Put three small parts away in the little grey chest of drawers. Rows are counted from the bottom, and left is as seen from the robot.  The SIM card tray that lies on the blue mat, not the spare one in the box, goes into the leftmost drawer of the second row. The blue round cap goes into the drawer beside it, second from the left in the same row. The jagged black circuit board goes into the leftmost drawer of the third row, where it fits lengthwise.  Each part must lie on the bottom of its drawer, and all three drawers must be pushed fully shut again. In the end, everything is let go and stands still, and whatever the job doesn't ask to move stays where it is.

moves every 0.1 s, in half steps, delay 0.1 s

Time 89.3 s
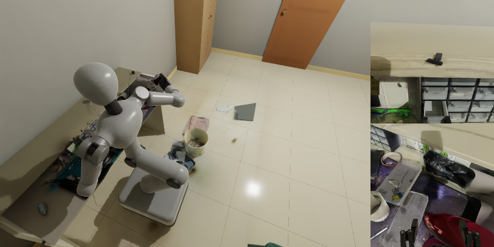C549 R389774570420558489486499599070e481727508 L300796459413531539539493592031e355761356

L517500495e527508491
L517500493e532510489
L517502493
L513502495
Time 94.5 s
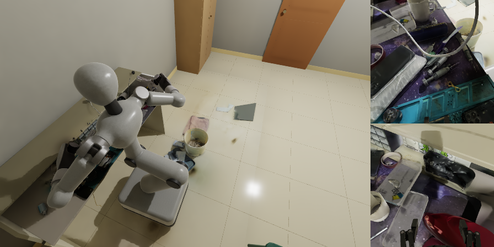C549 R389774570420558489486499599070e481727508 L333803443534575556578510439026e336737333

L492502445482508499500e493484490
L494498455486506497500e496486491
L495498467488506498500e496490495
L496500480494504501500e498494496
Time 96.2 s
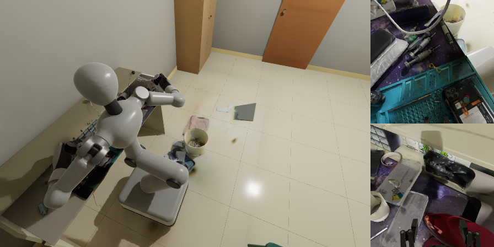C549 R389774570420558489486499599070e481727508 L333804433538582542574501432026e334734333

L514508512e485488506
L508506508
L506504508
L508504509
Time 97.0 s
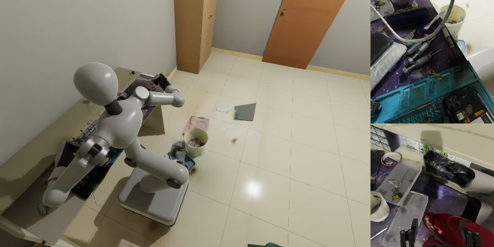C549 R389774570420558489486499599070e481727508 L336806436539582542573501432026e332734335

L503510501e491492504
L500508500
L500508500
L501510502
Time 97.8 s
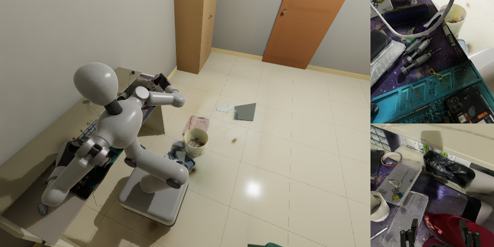C549 R389774570420558489486499599070e481727508 L336809437539582543573501432026e331734336

L502504499500498500494
L503504497499500498488
L503504497497500499488
L502504499497500499490
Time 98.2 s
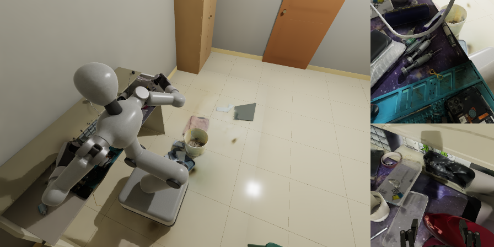C549 R389774570420558489486499599070e481727508 L336809437538582543574501433013e332734336

L502502499500500500495
L502502499500500500495
L502502499500500500495
L502502499500500500504
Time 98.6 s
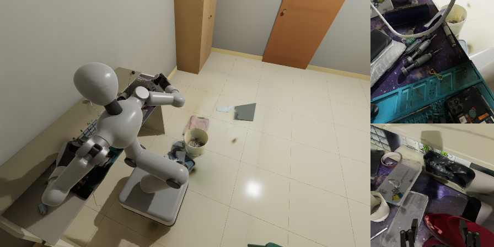C549 R389774570420558489486499599070e481727508 L337809437538582543574501433013e331734336

hold
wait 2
L502490499
L499478498
L498468501
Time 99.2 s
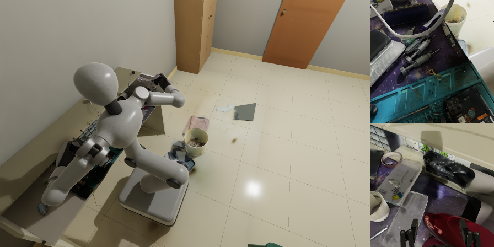C549 R389774570420558489486499599070e481727508 L338808436539582542574500432013e331733335

L493462505
L493462505
L491470504
L493482503
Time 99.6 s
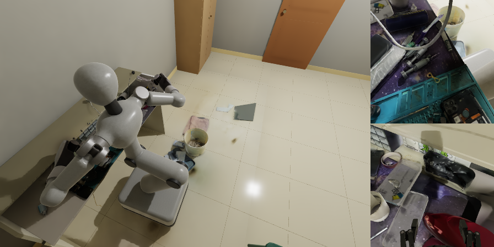C549 R389774570420558489486499599070e481727508 L337803436539582542574500432013e331732334

L495490504e492490501
L495494504e493490503
L493494503
L495494504
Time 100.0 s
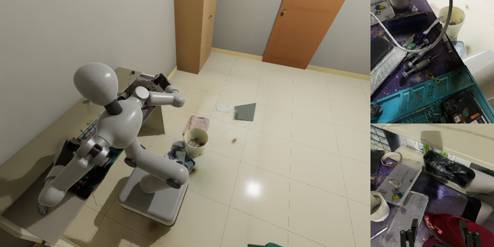C549 R389774570420558489486499599070e481727508 L337802436539582542574500432013e330730334

L495494504
L496496502
L496496502
hold
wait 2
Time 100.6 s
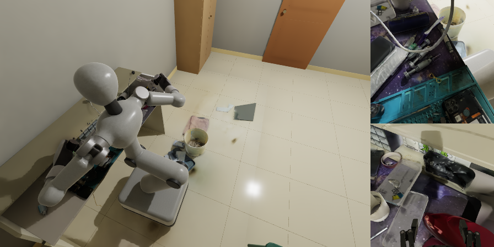C549 R389774570420558489486499599070e481727508 L337802437538582542574500433013e330730334

hold
L502500504e499502503
L502498514504496500500e501504502
L502494530509492501500e503506503
L504490540514490498500e505510502
L507486551518486497500e508514503
L504482559521482498500e510518502
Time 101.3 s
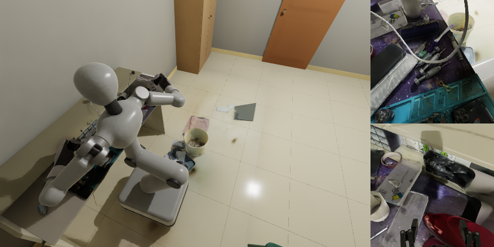C549 R389774570420558489486499599070e481727508 L336799445534577554579507439013e331732335

L502478566523478499500e512520503
L499474568525474498500e514522503
L493470566524470496500e517524504
L486466565525466493500e519524503
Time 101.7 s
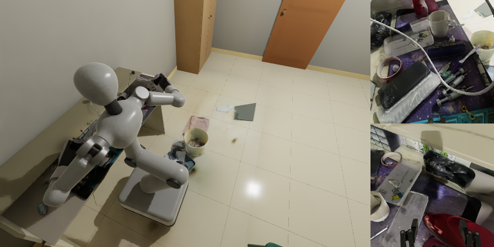C549 R389774570420558489486499599070e481727508 L334794457524567570588515455013e333735335

L479464559525462493500e519526503
L474466550524460494500e521526504
L469468539521458493500e523526503
L462472529518456490500e526528504
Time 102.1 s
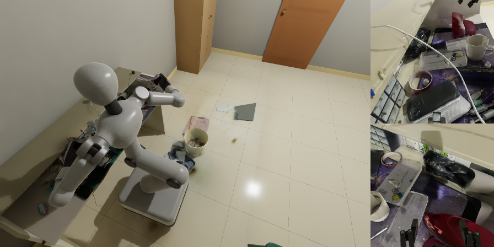C549 R389774570420558489486499599070e481727508 L328787469503552585597518485013e337740336

L460476517515456489500e526526504
L457482505513454490500e528526503
L456492493509454490500e527524502
L460500482506456489500e529524501
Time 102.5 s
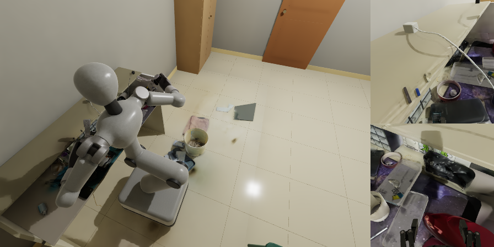C549 R389774570420558489486499599070e481727508 L317782472476543587597512521013e342745336

L462506473504456490500e529522501
L468512466502458488500e529520501
L475516461499462487500e527518502
L478518457497464488500e524516501
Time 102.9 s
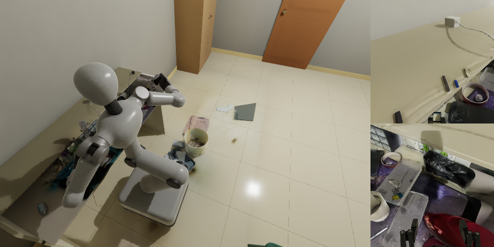C549 R389774570420558489486499599070e481727508 L307783464451545575584503554013e347749337

L484520457495468489500e524514501
L492520460494474492500e522514501
L495518463495478493500e520510500
L498516470497482493500e515508500
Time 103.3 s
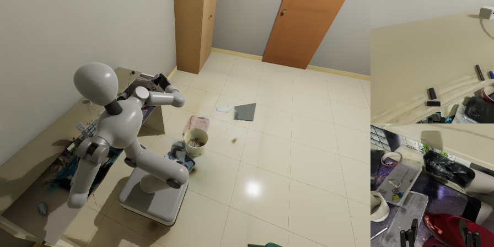C549 R389774570420558489486499599070e481727508 L304787455439551561571501570013e351752337

L500512478498486494500e512506502
L502506488498492496500e507504501
L505502496e503502501
hold
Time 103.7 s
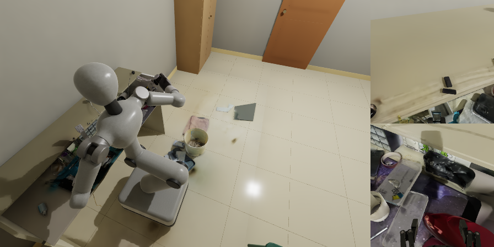C549 R389774570420558489486499599070e481727508 L303788452436553556566500575013e353753337

hold
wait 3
L493502509496492495500
L486502519494482492500
L484494529496480491500
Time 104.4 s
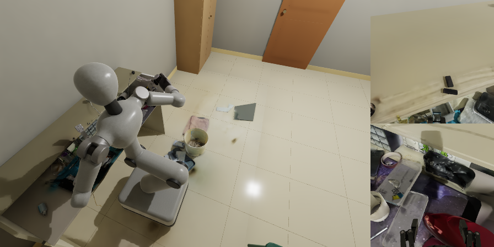C549 R389774570420558489486499599070e481727508 L302789453435557550561500579013e354755341

L490496522498488494500
L491496519498488494500
L488500514495486493500
L489496520498486494500
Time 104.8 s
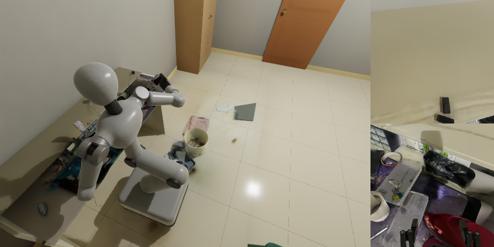C549 R389774570420558489486499599070e481727508 L301789456433561542553500585013e355759352

L488498518498488494500
L490498517498488494500e526518552
L491496510498492496500e528516536
L501506506
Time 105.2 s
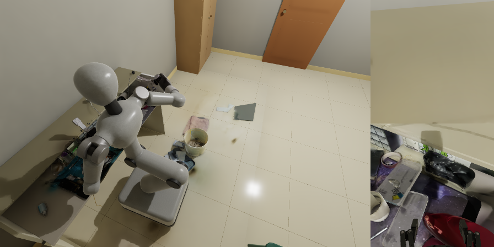C549 R389774570420558489486499599070e481727508 L299788459432564536547500588013e357762360

L496512500
L494512502
L496510502e518506506
L496510502e522508506
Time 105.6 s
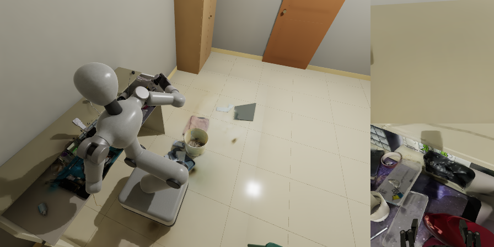C549 R389774570420558489486499599070e481727508 L297790459432564535546500589013e359763361

L498512501
L496510500
L496508502
L496508502
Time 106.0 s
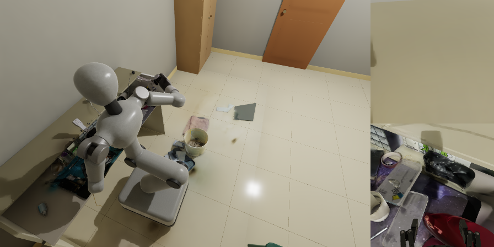C549 R389774570420558489486499599070e481727508 L297792459432565535546500589013e362764362

L496508502e515504505
L496508502e518506506
L498512501
L496510502
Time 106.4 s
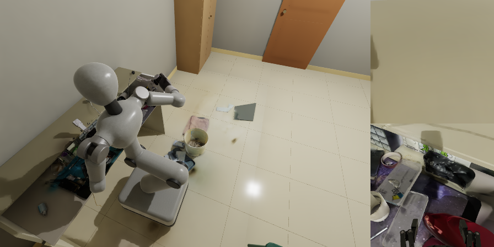C549 R389774570420558489486499599070e481727508 L297794460432565535546500589013e363764363

L496508502
L498504501
hold
hold
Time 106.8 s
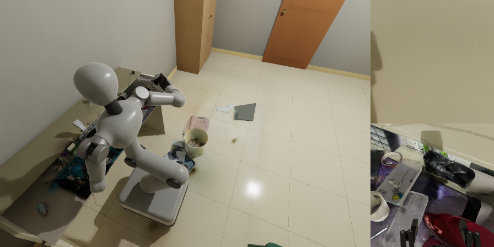C549 R389774570420558489486499599070e481727508 L296795460432565535546500589013e363764363

hold
L499498503501502502514
L500500500501502502505
hold
hold
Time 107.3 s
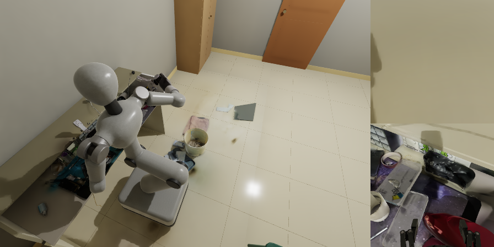C549 R389774570420558489486499599070e481727508 L296795460432564536547500588019e363764362

hold
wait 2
L504488498
L509478496
L514474496
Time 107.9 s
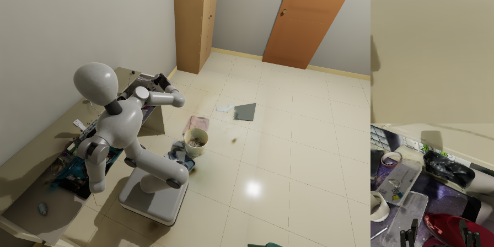C549 R389774570420558489486499599070e481727508 L297792459432564536547500588018e363764362

L510484498
L513486499e523506508
L519486494e530508509
L526484495
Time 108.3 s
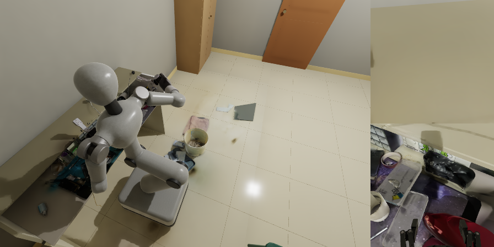C549 R389774570420558489486499599070e481727508 L299789459432564536547501588018e365765362

L523482492
L516488496
L508496499
Le512504508
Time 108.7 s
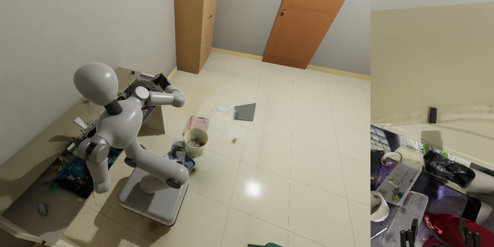C549 R389774570420558489486499599070e481727508 L302786457432564536547500588018e369766362

Le512502508
hold
hold
hold
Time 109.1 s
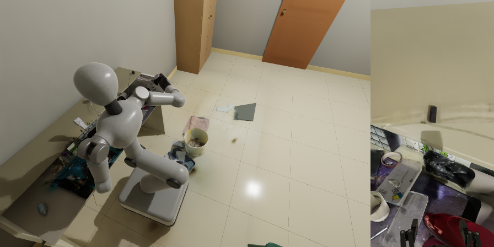C549 R389774570420558489486499599070e481727508 L303787457432564536547500588018e370766362

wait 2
L500500504e496500502
L505500513503504507500e481494486
L511502521508510514500e459486465
L514512518508514518500e442478446
L517522508509518520500e434468437
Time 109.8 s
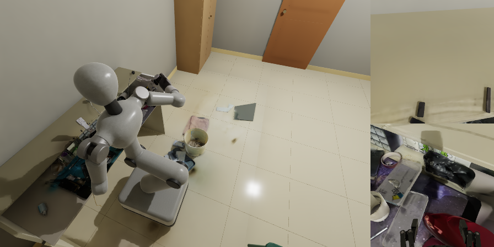C549 R389774570420558489486499599070e481727508 L305787461430556543551498586018e364763356

L517530495509520520500e432460431
L516538476507518517500e436454432
L511538465504514514500e446454440
L506534463502510510500e461460454
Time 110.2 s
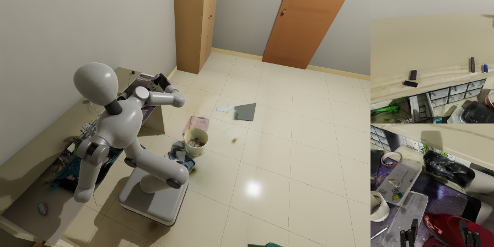C549 R389774570420558489486499599070e481727508 L309793459430545555561499579018e353756345

L502522473501508506500e477474471
L498510486e490488487
L498504496
hold
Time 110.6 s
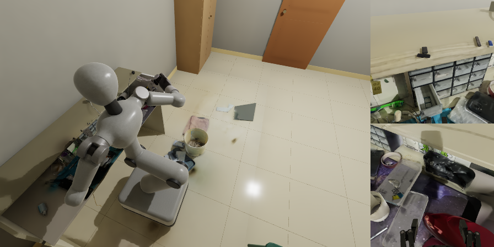C549 R389774570420558489486499599070e481727508 L309795455431543558564500577018e349752340

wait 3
L490500502500500500494
L479500507500500500494
L473498509500498500493
L474498511
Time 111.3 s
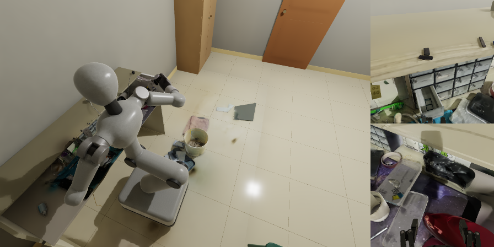C549 R389774570420558489486499599070e481727508 L306796456430543558564500577012e348752341

L476498510
L475500508
L483500505
L484500504
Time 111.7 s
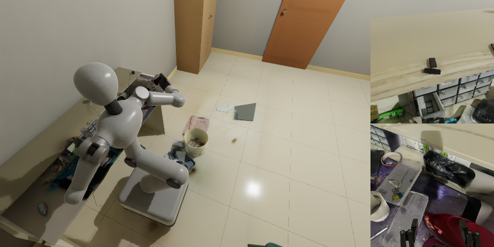C549 R389774570420558489486499599070e481727508 L302795458430543558564500577009e347752343

L483500507
L483498505
L484498504
L484500504
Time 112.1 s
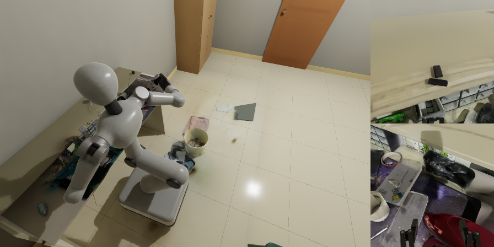C549 R389774570420558489486499599070e481727508 L299795459430543558564500577009e346752344

L485500506
L487500505
L489500505
L488500503
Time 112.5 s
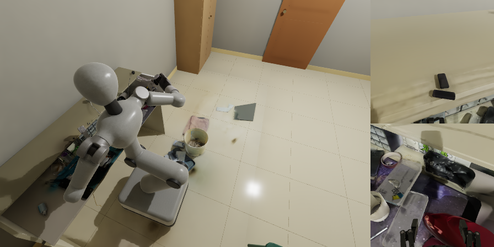C549 R389774570420558489486499599070e481727508 L297795460430543558564500577009e345752345

L490500502
L490500502
L491500504
L491500504
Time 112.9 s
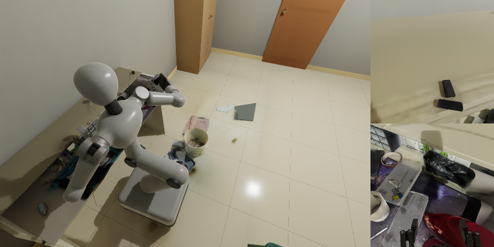C549 R389774570420558489486499599070e481727508 L295795461430543558564500577009e344752346

L493500503
L490500502
L490500502
L490500502
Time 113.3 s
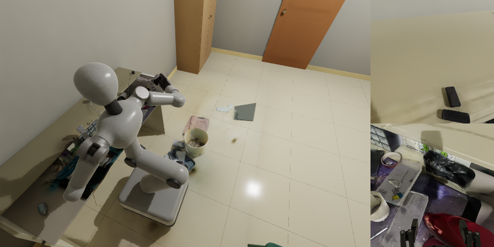C549 R389774570420558489486499599070e481727508 L294795461430543558564500577009e344752346

L491500504
L491500504
L494500502
hold
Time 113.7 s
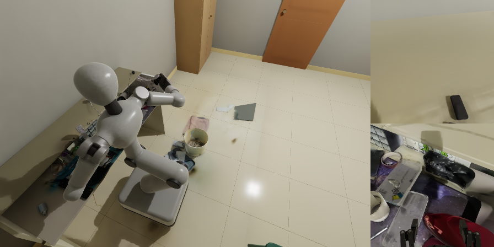C549 R389774570420558489486499599070e481727508 L292795462430543558564500577009e343751347

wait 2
L505494496
L510488493
L517480493500500500540
L520480491500500500540
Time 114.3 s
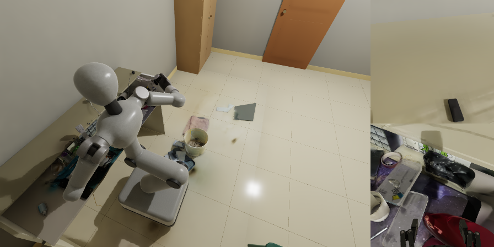C549 R389774570420558489486499599070e481727508 L294793461430543557564501577019e343751346

L517486493500500500530
L507496497500500500510
hold
hold
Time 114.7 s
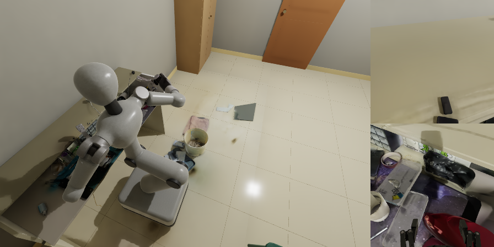C549 R389774570420558489486499599070e481727508 L295791461430543557564500577049e345751344

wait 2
L524506475502498504500e518502477
L573512426506494508500e556504437
L620514388508492509500e584498406
L613510402506494504500e574492419
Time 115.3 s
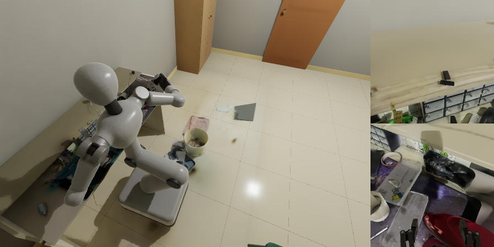C549 R389774570420558489486499599070e481727508 L307791449425534556560501580049e350751337

L560508453e536492461
L515502489
hold
hold
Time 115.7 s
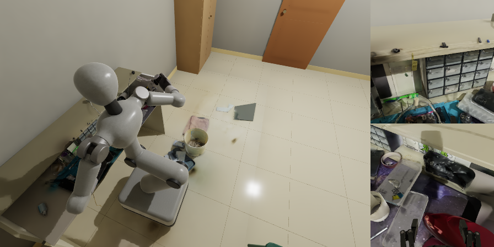C549 R389774570420558489486499599070e481727508 L314792443425534556560501580049e357750330

hold
hold
hold
hold
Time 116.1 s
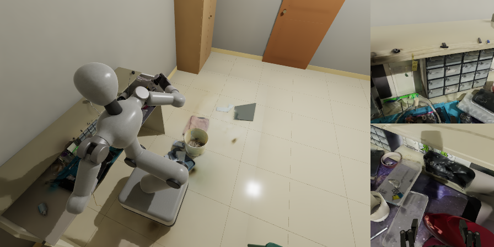C549 R389774570420558489486499599070e481727508 L314792443424534556560500580049e357750330

hold
hold
hold
hold
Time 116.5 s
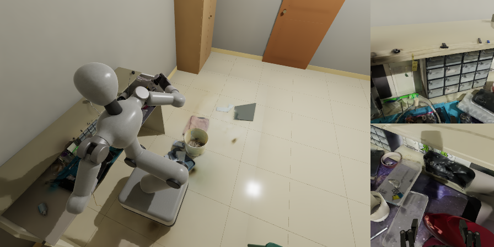C549 R389774570420558489486499599070e481727508 L314792443424534556560500580049e357750330

hold
hold
hold
hold
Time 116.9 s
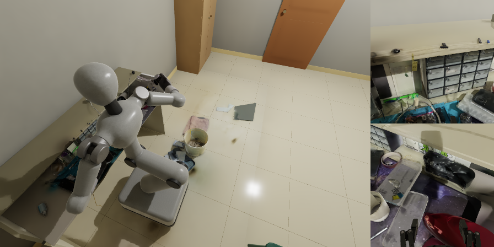C549 R389774570420558489486499599070e481727508 L314792443424534556560500580049e357750330

done
